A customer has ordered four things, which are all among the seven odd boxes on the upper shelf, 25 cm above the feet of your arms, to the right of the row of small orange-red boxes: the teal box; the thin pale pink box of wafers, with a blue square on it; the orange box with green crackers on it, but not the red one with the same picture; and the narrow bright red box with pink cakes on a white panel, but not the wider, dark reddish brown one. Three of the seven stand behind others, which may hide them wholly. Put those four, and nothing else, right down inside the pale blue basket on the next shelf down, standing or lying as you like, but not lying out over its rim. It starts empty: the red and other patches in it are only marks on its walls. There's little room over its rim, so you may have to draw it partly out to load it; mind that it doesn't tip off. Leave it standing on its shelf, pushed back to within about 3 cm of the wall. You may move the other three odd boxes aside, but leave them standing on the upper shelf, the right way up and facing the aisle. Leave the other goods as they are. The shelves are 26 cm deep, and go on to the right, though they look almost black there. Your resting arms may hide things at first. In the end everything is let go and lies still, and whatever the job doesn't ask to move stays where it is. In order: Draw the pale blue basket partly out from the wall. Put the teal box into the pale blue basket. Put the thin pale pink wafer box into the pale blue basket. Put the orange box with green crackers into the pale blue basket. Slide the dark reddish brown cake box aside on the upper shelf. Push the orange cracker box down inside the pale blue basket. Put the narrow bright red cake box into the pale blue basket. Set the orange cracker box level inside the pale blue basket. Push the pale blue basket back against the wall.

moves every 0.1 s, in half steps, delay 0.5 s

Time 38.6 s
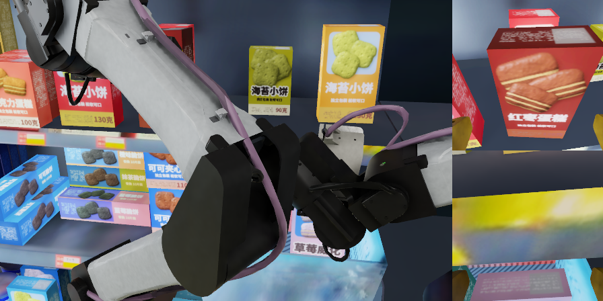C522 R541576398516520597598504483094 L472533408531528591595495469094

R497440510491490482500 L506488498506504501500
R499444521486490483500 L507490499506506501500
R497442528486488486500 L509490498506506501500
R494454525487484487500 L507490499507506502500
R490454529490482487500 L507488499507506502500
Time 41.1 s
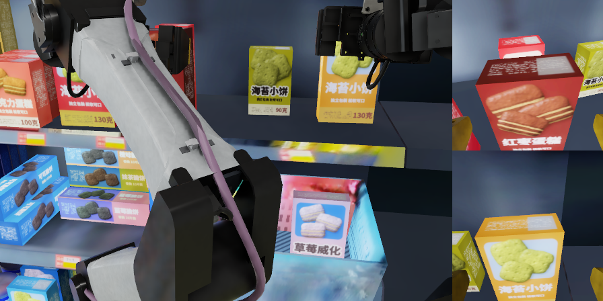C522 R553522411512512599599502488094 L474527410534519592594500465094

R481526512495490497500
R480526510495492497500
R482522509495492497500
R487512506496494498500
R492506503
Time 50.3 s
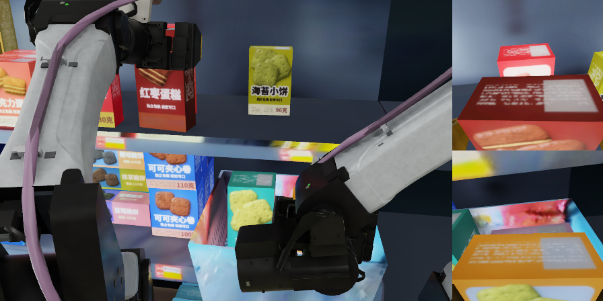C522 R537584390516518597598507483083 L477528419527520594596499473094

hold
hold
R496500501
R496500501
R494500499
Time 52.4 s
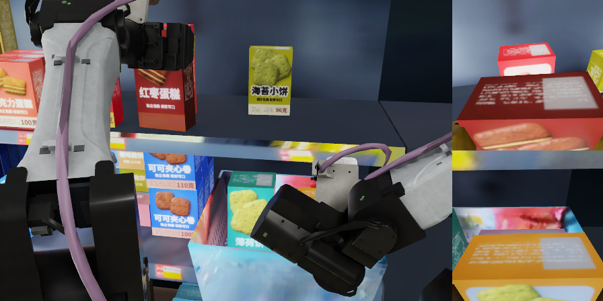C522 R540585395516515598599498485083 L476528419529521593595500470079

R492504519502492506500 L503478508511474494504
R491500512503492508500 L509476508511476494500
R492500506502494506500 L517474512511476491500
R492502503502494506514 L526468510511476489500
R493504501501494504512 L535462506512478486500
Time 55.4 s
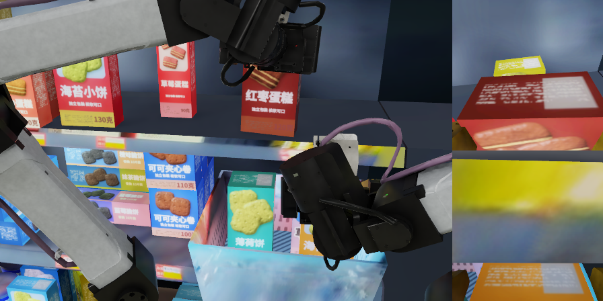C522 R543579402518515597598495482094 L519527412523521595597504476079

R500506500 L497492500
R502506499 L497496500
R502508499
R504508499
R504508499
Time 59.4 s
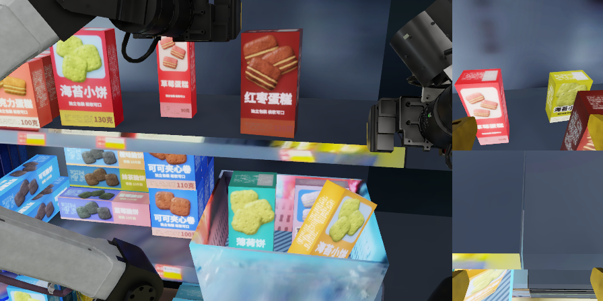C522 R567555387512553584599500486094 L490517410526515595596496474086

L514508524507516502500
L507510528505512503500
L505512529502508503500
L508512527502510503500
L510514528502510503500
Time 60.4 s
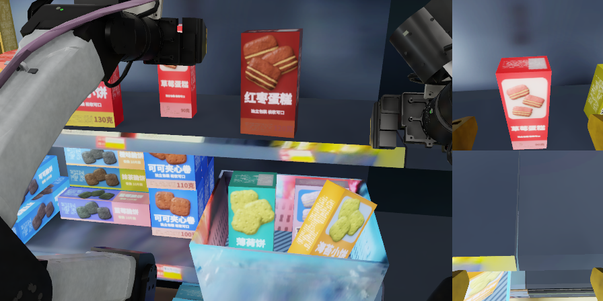C522 R569554386515553583599500483094 L478525419519515597598501480086

L505506519
L507506512
L507506512
L507508512
L509508511
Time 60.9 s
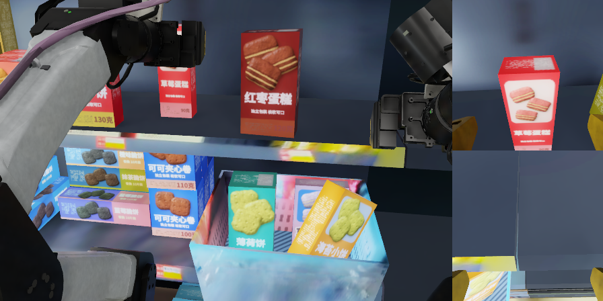C522 R569554386515553583599500483094 L478526423518515597598500482086

L507508509
L505504506
L505502503
hold
hold
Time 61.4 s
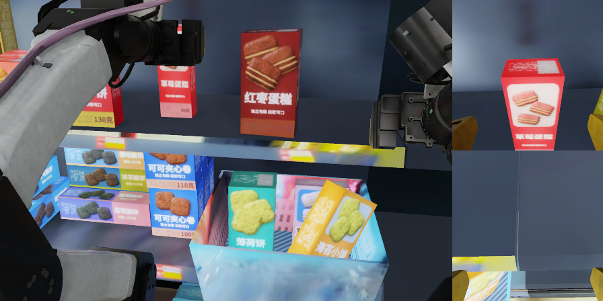C522 R569554386514553583599500483094 L477526424517515598599500483086

hold
hold
hold
hold
L503494513501504502500
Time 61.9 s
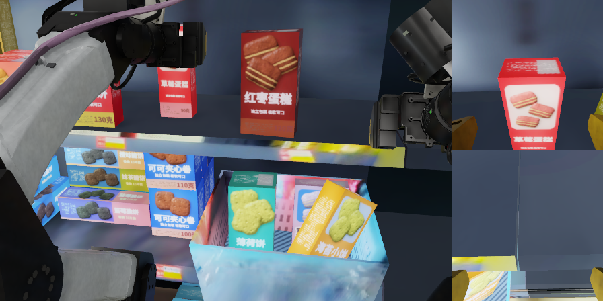C522 R569554386514553583599500483094 L478527425517515597599499483086

L508486529506506501500
L509484541506506501500
L506480546506502501500
L506480543506500501500
L505474542508498501500
L502472529508498501494
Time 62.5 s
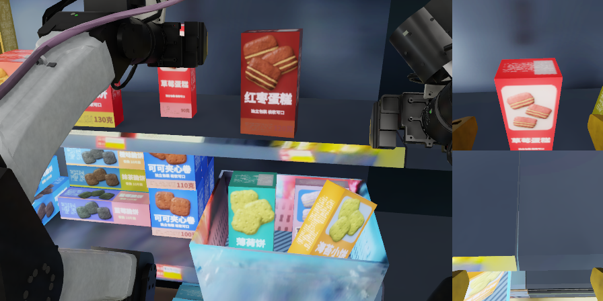C522 R569554386514553583599500483094 L479527426519515597598499481086

L498468517508496501494
L495466504510496500489
L496468498508498501489
L495470497508498501489
L493470495508498501489
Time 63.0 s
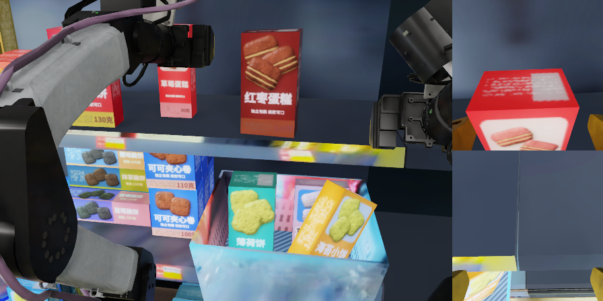C522 R569554386514553583599500483094 L481530436521518596598498479084

L493472495507496502489
L493476495507496502489
L491470489502496503489
L492470486498496504489
L490482462500492500489
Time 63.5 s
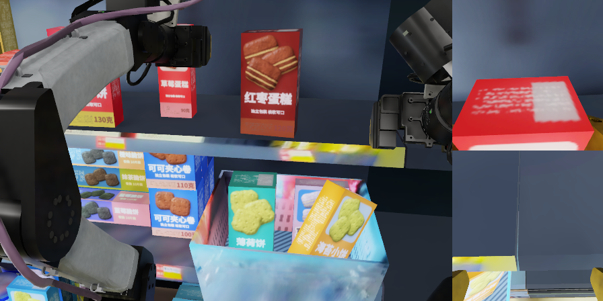C522 R569554386514553583599500483094 L482531438521519596598498479066

L491504441502488496489
L489526422496488495494
L483536417493484498494
L475526420489482499494
L472522420484482500504
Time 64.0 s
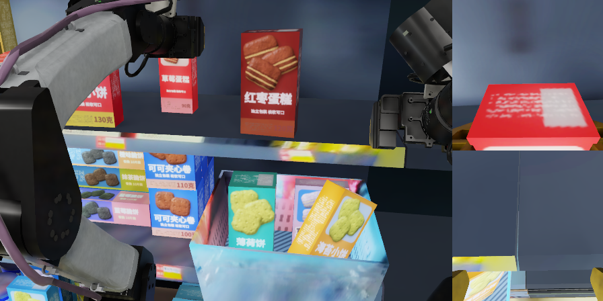C522 R569554386514553583599500483094 L481526437520517596598499480051

L469522441481482502500
L462510436482484504500
L458506431482486504500
L465508433483492501500
L464512444483492498500
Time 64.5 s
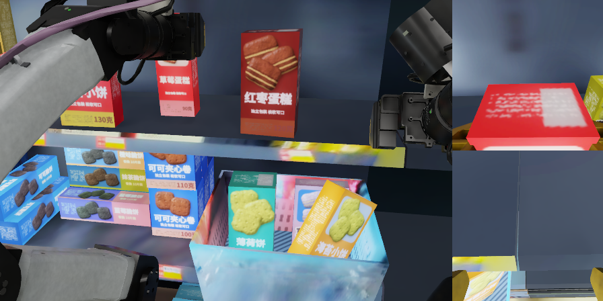C522 R569554386514553583599500483094 L482523422519511597598497481051

L471542470484488500500
L486564483488488501500
L504580492492486503500
L516584495497486505500
L504562502501480504500
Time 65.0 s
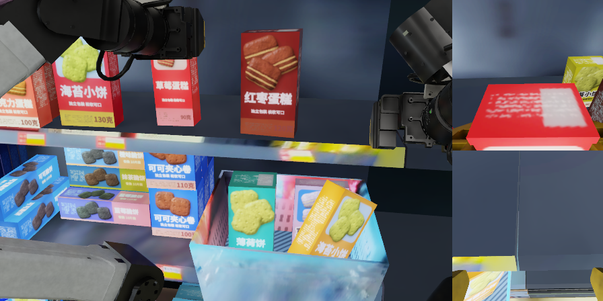C522 R569554386514553583599500483094 L483522407525520595597494476051

L507560502504480505500
L516562498507484502500
L515554496507490505500
L516556495508490504500
L516556495510488503500
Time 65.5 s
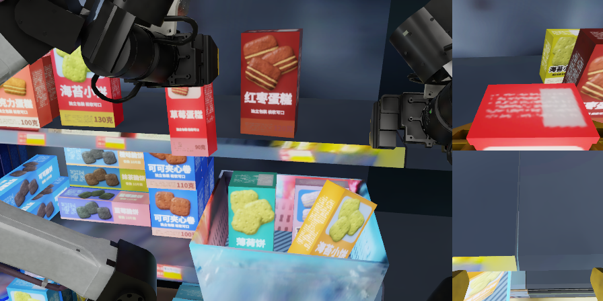C522 R569554386514553583599500483094 L490533401533526591594489469051

L510548497511490504500
L515552496512490506500
L515554496515488503500
L510542497514490504500
L515548496514490502500
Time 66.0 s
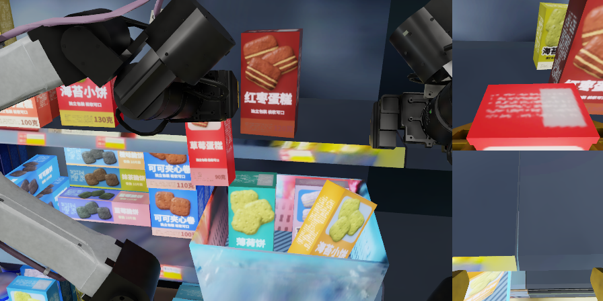C522 R569554386514553583599500483094 L496544399531527591595488471051

L518550496515488496500
L512542499516490498500
L514550499516490500500
L511552501518490501500
L505540503517490502500
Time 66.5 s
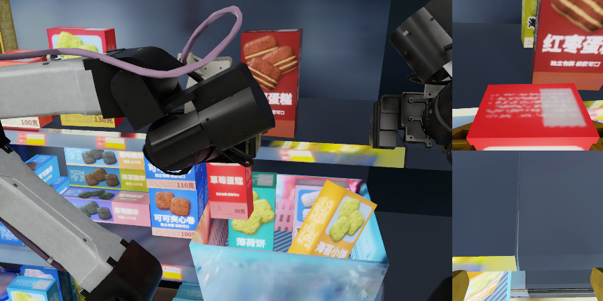C522 R569554386514553583599500483094 L503555396530526592595489472051

L502542506518490506500
L499536508518490504500
L494540512519488505500
L491526512518490506500
L490516510518492506500
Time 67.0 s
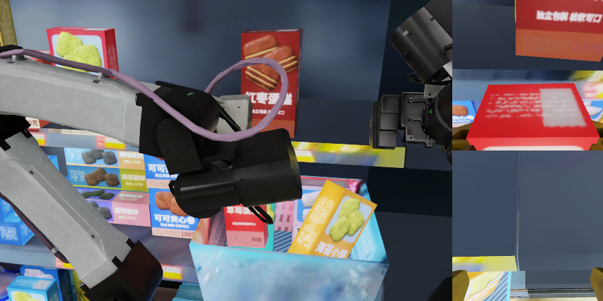C522 R569554386514553583599500483094 L508568395526524594597490476051

L486510511518494506500
L483512511519496511500
L481512512518496514500
L483508511518496514500
L484506512518496516500
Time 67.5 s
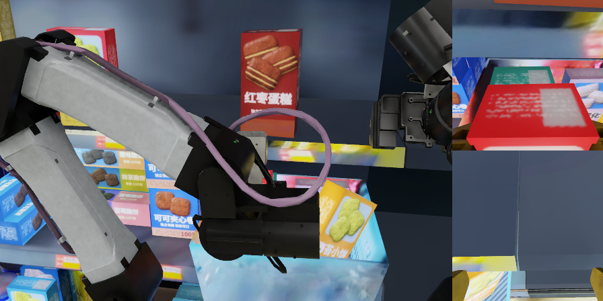C522 R569554386514553583599500483094 L512578394522523595598492480051

L481506512518496516500
L481504512518496516500
L481500512518498516500
L480494510517498515500
L479490512517498512500
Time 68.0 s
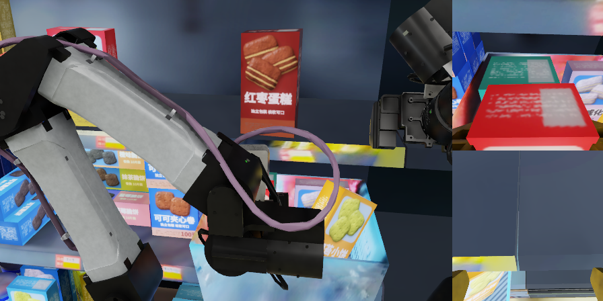C522 R569554386514553583599500483094 L512582395521521596598492481051

L480486510517498515500
L480486510517498515500
L479486512517498515500
L479488509515498516500
L484492505511498514500
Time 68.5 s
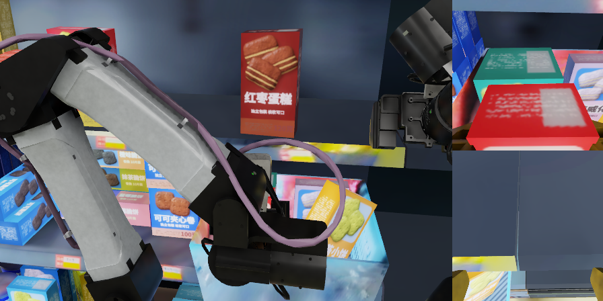C522 R569554386514553583599500483094 L513585395519521596598493482051

L490494503507500509500
L496496501
hold
hold
hold
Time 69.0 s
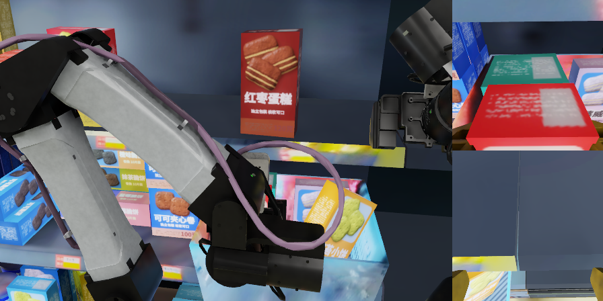C522 R569554386514553583599500483094 L512584396518517597598496482051

hold
hold
hold
hold
hold
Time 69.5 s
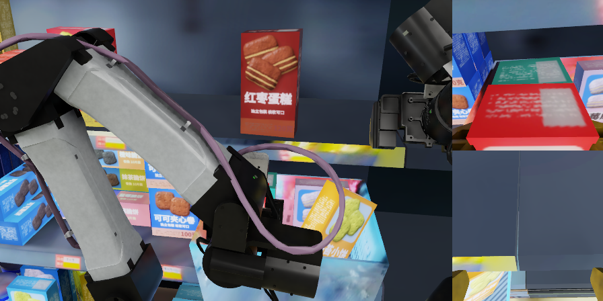C522 R569554386514553583599500483094 L510583396517514597598501482051

R488508501501498517494 L515510503498502501500
R478516502502498534494 L531518506498506501500
R474526500502500547489 L536514520496510501500
R478534497501502553489 L542504528494514499500
R476538499502504557489 L544488534495514494500
R474538500504506560489 L550480534500516490500
R469536499504502560489 L546486535501514492500
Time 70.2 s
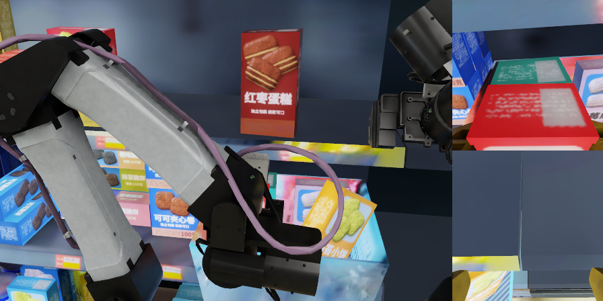C522 R568554387513553584599501484092 L510583396518514597598502482051

R469532499503502559489 L540492535501514492500
R469530499505502558489 L534496530501510492500
R467530500503500556489 L529502523500510490500
R467532500503500556489 L524502514500508490500
R470530501503500556489 L519504508498508491500
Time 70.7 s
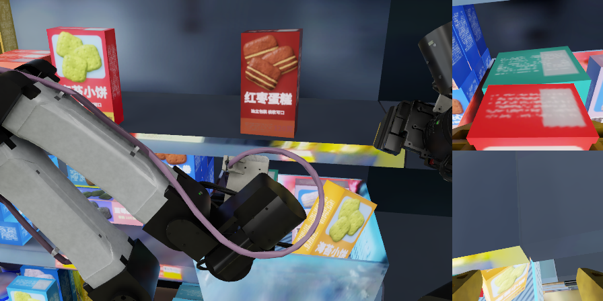C522 R566561386501554584592533478070 L510587404517516597598505482051

R466530502506498556489 L518500504498508491500
R464528503506498556489 L517498502498508491500
R464526506508496555489 L514500502498508494525
R468524508508498555489 L513504500498508497525
R476524511509502554489 L511488494496504495515
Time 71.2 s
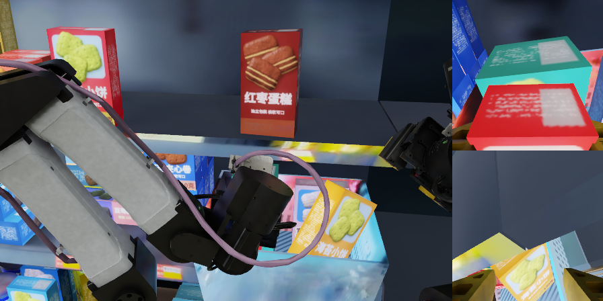C522 R564568386491552585574561471049 L511590409516516597598508483051

R477524513510500551489 L509472488498502494500
R482522519512496547489 L505450483498502494500
R489518524513496543489 L499440483499500496500
R493520533515492539490 L501438479496502495500
R498522540517490538492 L501444476493504495500
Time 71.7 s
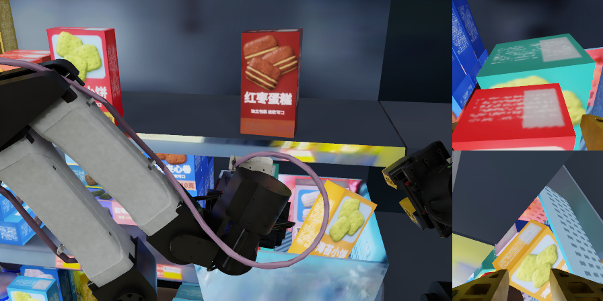C522 R562574386482546587552579468031 L511590409516516597598509483074

R511522550519488536495 L509476470485510497500
R523522558519486536495 L516504465476514499500
R522514557517484535500 L517520461468512502500
R518504552520484532500 L517520456462512500500
R506474549524482524500 L520534441452506500500
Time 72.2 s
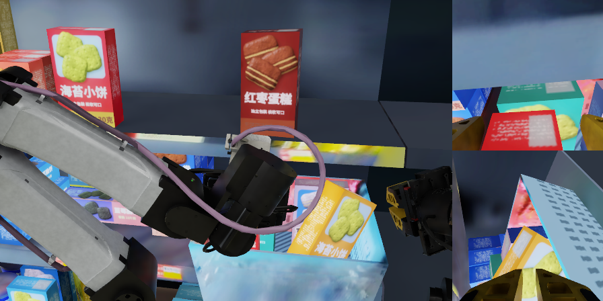C522 R563582391475537590523592468007 L510580407515515598598506483074

R498456550523484520500 L516550426444502501500
R494450535522486508504 L508548443454498500500
R490458523518492501500 L497552438456492502500
R491468517516496498500 L494546431456488502500
R491476515512498496500 L506538424457490501500
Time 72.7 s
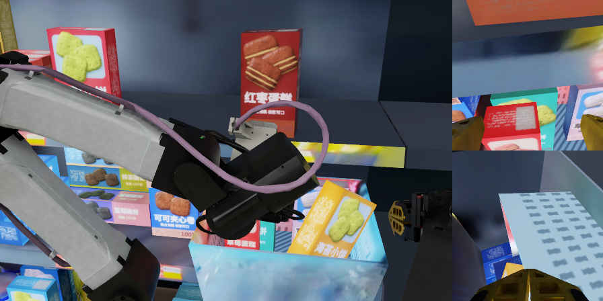C522 R568592401464530589497594467000 L513577400521527594597505477074

R497486510508500497500 L505542419458488502506
R498494504 L498544417461486503506
R498498501502500499500 L500538423465488504500
L504546431468488502500
L507550441472488500500
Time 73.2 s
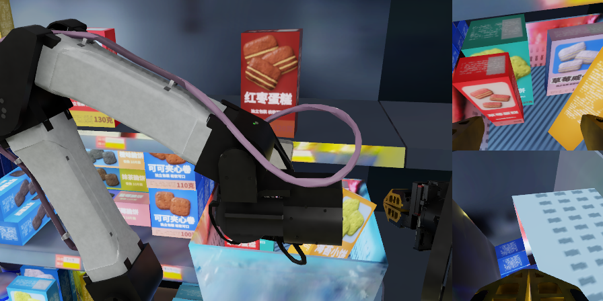C522 R567589407458522588491596472000 L517584387522548585596503474074

L511552446473490498500
L512538460478492497500
L509536473483492498500
L506538482487492500500
L503542488490492503500
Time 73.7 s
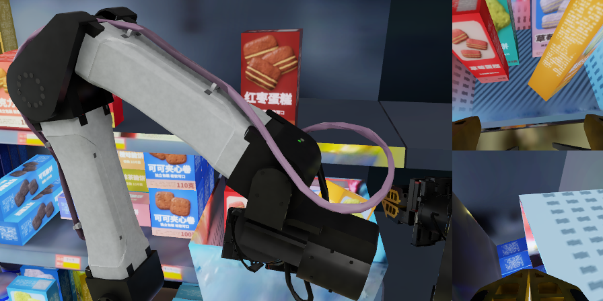C522 R567588408458521588492596473000 L520590375519561577597500476080

L500542490491492505500
L495540491491494505500
L495538491491494505500
L495536494491494505500
L495536494492494506500
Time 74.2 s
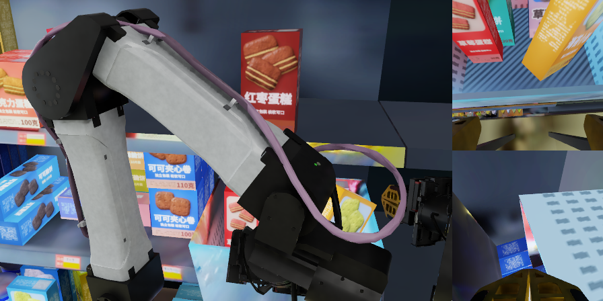C522 R567588408458521588492596473000 L521596370517566573598498479080

L493534495494492505500
L493528495494494505500
L493522495492494503500
L493518495492494503500
L493518495492494503500
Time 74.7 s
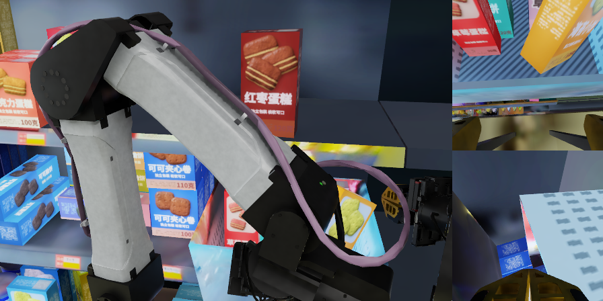C522 R567588408458521588492596474000 L521600369516567572598499480080

L493516495492494503500
L495514497494496505500
L496510498
L499506498
hold
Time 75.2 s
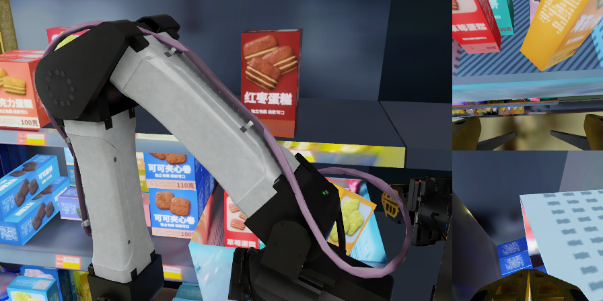C522 R567588408458521588492596474000 L521602369515567573598500480080

hold
hold
hold
R492504493498498504500
R484506490495498507500
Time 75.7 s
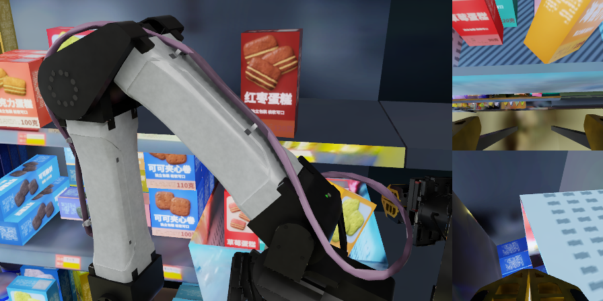C522 R567588408458521588492596474000 L520604369512570571598501483080

R480508488495498509500
R480508488493498511500
R484510490489502511500
R487510490489502511500
R490508490487502510500
R494508492489504509500
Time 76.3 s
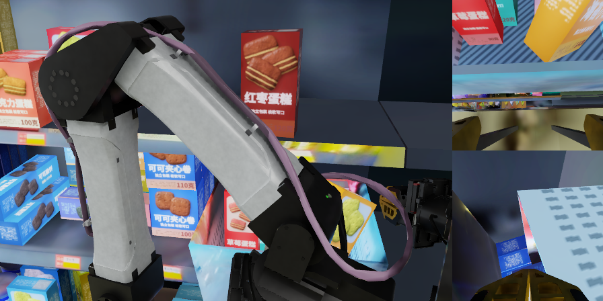C522 R565588407456520588492596474000 L520605369512570570598501483080

R492506493489504509500
R493502495491504507500
R499500498494504505500
R502496503497506502500
R505496503497506502500
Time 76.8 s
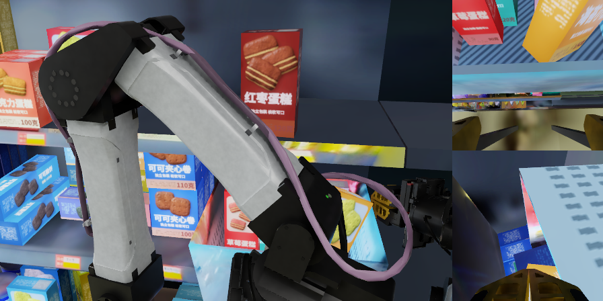C522 R561587405453518586491596475000 L520605369512570570598501483080

R505496503497506502500
R508498504497506502500
R508500504497506502500
R508500504497506502500
R508500504498506501500
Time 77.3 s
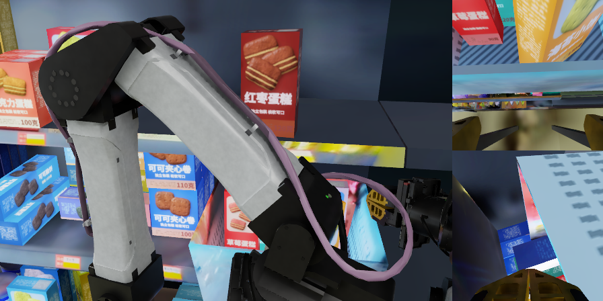C522 R559586404452518586490596474000 L520605369512570570598501483080

R507500502
R504498502
hold
hold
hold
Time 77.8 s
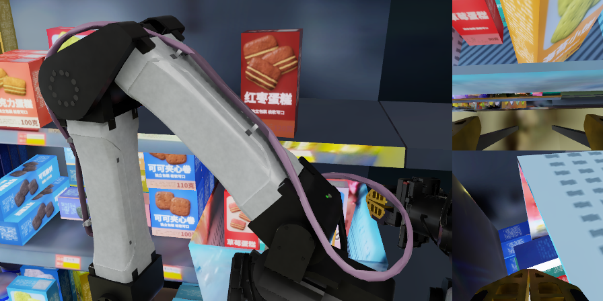C522 R558586404452518586489596474000 L520605369512570570598501483080

hold
R511510489498502497500 L509492518504504499500
R525520477497504492500 L517484535509506498500
R538532467492514483500 L521484542508506497500
R539542462489518476500 L518486539506506495500
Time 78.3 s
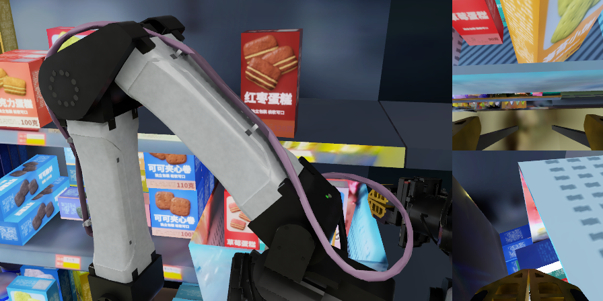C522 R559586404454518587488596474000 L520605369512570570598501483080

R515530455486512466500 L514490537508508494500
R499516450481506456500 L513492538511508494500
R488490443482504451500 L514490547515506493500
R485478436480502449500 L519488554519506492500
R487474442484500451500 L520486561521506491500
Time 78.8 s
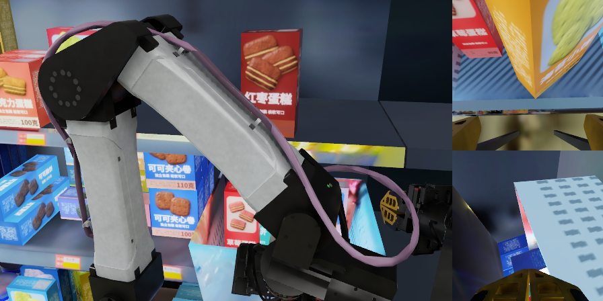C522 R565588402462522590490596473000 L522603374511568572598502483080

R493476449486500453500 L520484564523504490500
R499482463487496457500 L518484562521504491500
R503482472488496456500 L519482559521502491500
R511484479490494455500 L515484552518502491500
R512486483490492452500 L514484547518502491500
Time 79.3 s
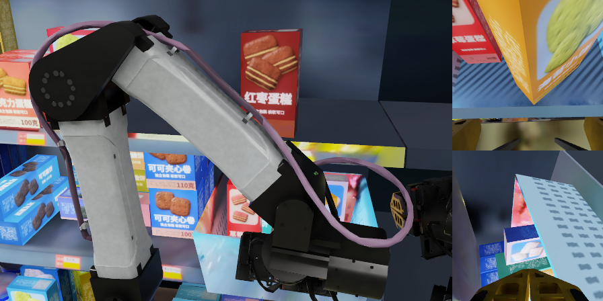C522 R565583393475533591516594471000 L524604382512565575598503481080

R522484485493494449500 L511484540515502490500
R521480488493492447500 L509486537514500489500
R522474493495492445500 L508486529513500490500
R523470497495490445500 L507486525510498490500
R530470499495492445500 L506486518508498491500
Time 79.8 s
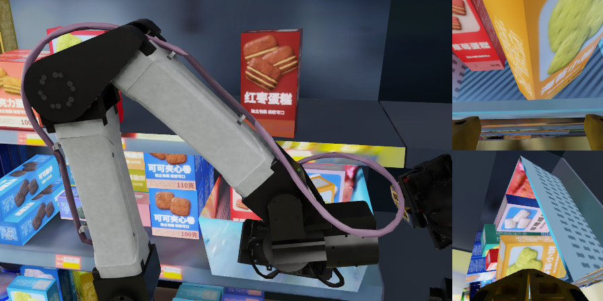C522 R563577386481542589542585468000 L524604393512558580598505482080

R534470501497496444500 L503486513507498489500
R531470501494492444540 L496488514507494492500
R526470500494490444540 L491488515507492492500
R531468504495494445540 L491482495505492491500
R527468505496492447540 L493476475507492489500
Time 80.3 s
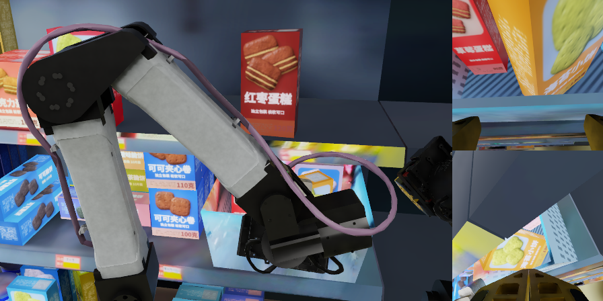C522 R564572384486548587565570472000 L524604398512555582598506482080

R525470506497494454540 L495472458505494491500
R522474505497496461528 L502472450504498489500
R518478506498496468512 L494480457502498493500
R514486504499496476500 L488486471502496496500
R511490504498498481500 L489488476
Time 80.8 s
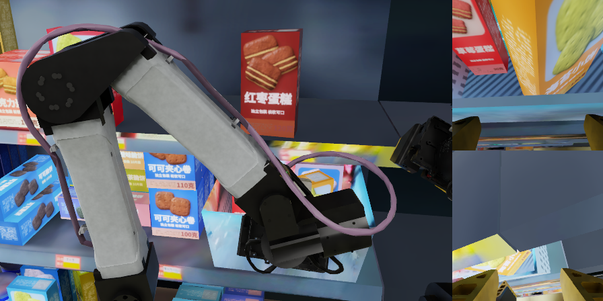C522 R568565384496552586587544477056 L524604398511554583598506483080

R508494504497500487500 L493488478498496494500
R507496505497500490500 L497490477498498494500
R507496505497500490500 L498490478497498492500
R507496505498500491500 L498492478495500494500
R505496503498500491500 L499494476495500497500
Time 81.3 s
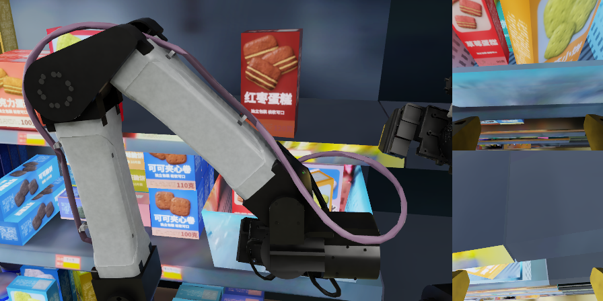C522 R570560385503552586595526481093 L524600390512553584598504483080

R502498503 L498496478495500497500
L499498483495500497500
L497502487495498497500
L499504488493500498500
L501504489493500498500
